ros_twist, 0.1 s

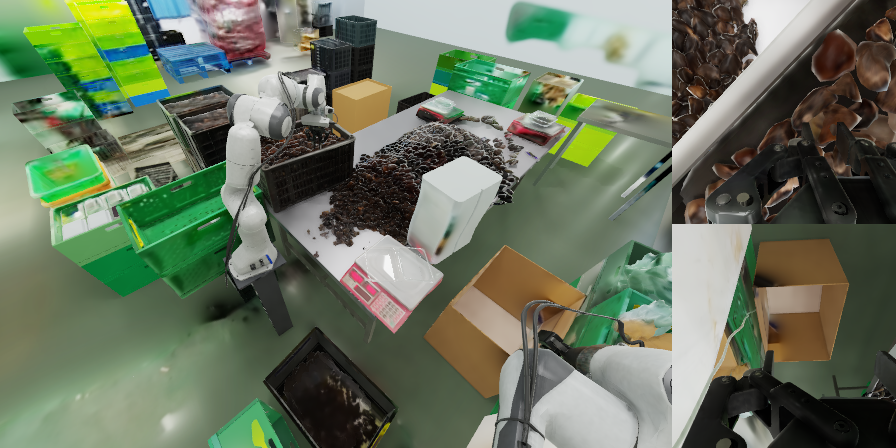R 345 -440 399, 48 2 -88, 0 100 2, 87. L 529 791 272, -10 -9 -99, -67 75 0, 26. Camera -131 -254 994, 40 54 -74, 80 -60 0

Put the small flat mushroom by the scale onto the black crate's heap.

right_twist: {linear: {x: 0.000, y: 0.000, z: 0.000}, angular: {x: 0.00, y: 0.00, z: 0.00}}
right_gripper: {position: 0.087}
left_twist: {linear: {x: 0.000, y: 0.001, z: 0.005}, angular: {x: 0.00, y: 0.00, z: 0.00}}
left_gripper: {position: 0.027}
